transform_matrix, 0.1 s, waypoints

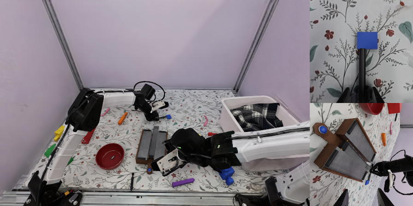R 166 -32 132, 58 51 -64, 47 42 77, 42. L 445 15 17, 23 -47 -85, -94 -34 -7, 33. Camera -172 9 649, 77 2 -64, 2 -100 -1
right matrix: -0.663 0.475 0.579 0.166 0.749 0.423 0.510 -0.032 -0.002 0.772 -0.636 0.132; gripper: 0.042
left matrix: 0.252 -0.939 0.233 0.445 -0.815 -0.336 -0.472 0.015 0.521 -0.071 -0.850 0.017; gripper: 0.033

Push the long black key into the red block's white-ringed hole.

right matrix: -0.657 0.485 0.577 0.165 0.754 0.416 0.509 -0.031 0.007 0.769 -0.639 0.132; gripper: 0.043
left matrix: 0.253 -0.940 0.228 0.444 -0.811 -0.334 -0.480 0.012 0.527 -0.064 -0.847 0.016; gripper: 0.032
